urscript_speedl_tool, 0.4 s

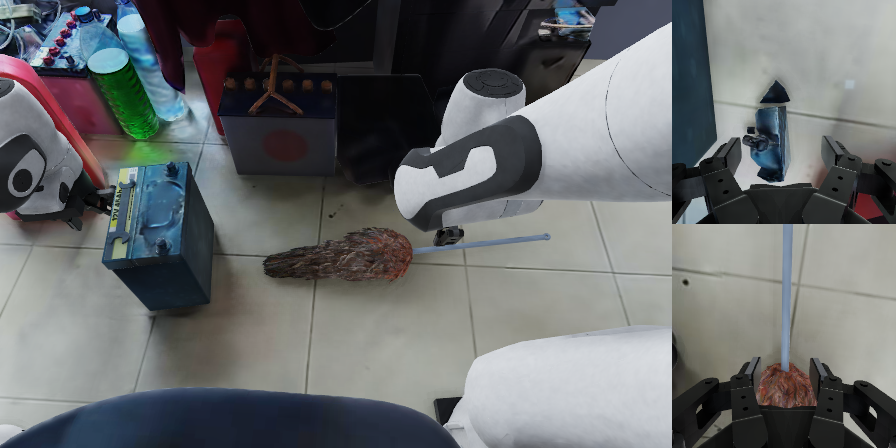R 184 682 420, 0 100 0, 7 0 -100, 45. L -462 729 460, 0 100 0, -99 0 -12, 70. Camera 812, 0 85 53, 100 0 0

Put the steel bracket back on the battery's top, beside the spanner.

speedl(in_tool([0.000, 0.000, 0.000, 0.00, 0.00, 0.00]), a=5) # right
rq_move(120) # right
speedl(in_tool([-0.026, -0.005, -0.001, 0.00, 0.00, -0.02]), a=5) # left
rq_move(44) # left
